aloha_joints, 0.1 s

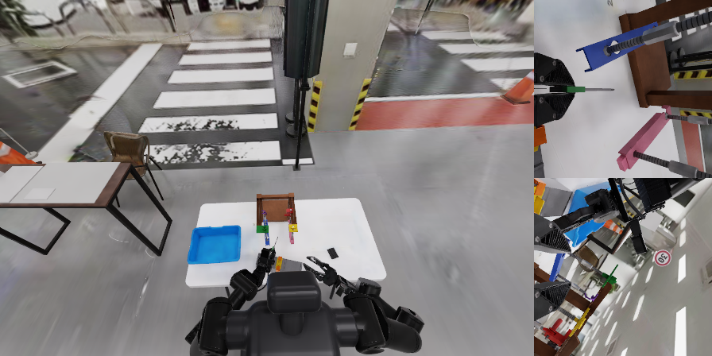R joints 6 -50 36 -79 9 -63 -9, 325 -138 206, 54 83 13, 64 -51 57, 33. L joints 5 24 -33 -116 25 35 20, 435 45 89, 77 -31 -55, -38 -93 0, 7. Camera -84 47 1376, 65 1 -76, -2 -100 -3
[0.093, 0.421, -0.568, -2.022, 0.436, 0.617, 0.351, 0.07, 0.096, -0.873, 0.636, -1.372, 0.166, -1.098, -0.156, 0.31]

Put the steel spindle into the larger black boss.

[0.157, 0.459, -0.553, -2.147, 0.456, 0.662, 0.390, 0.00, 0.096, -0.873, 0.636, -1.372, 0.166, -1.098, -0.156, 0.32]
